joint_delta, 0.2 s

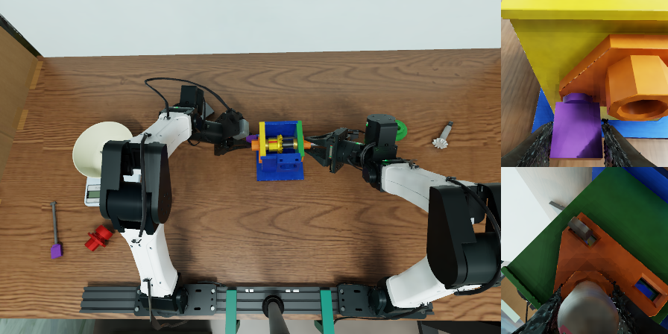R joints 5 104 45 17 -52 92, 384 -94 97, 41 81 -41, -69 -1 -72, 27. L joints -5 124 81 -33 57 77, 414 73 69, 5 -85 -53, -100 -4 -3, 26. Camera 68 33 799, 34 4 -94, 0 -100 -4

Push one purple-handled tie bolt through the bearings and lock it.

R500500500500500500498 L494455413643484544496
